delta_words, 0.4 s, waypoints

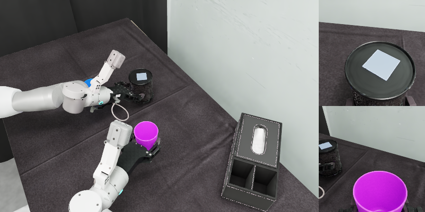R -34 613 412, 43 25 87, 90 0 -44, 57. L -90 706 682, 61 50 61, 70 1 -71, 71. Camera 773, 0 76 65, 100 0 0

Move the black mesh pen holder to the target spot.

R right 0 close 17 L left 22 down 1 near 85 cw 19 close 15
